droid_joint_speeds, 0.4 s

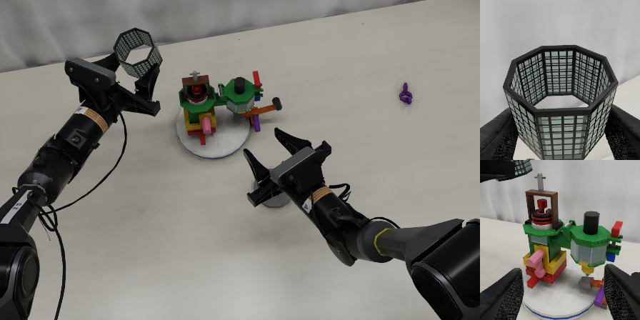R joints 24 106 -33 -1 -58 0, 392 -87 159, 87 47 -16, 48 -88 1, 59. L joints -9 119 -73 39 -38 -31, 551 118 213, 83 -53 -16, -53 -85 5, 66. Camera -6 9 986, 42 -5 -91, -13 -99 0

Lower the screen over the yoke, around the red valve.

[0.00, 0.00, 0.00, 0.00, 0.00, 0.00, 0.39, -0.31, -0.10, -0.34, 1.37, 0.51, -1.30, 0.75]
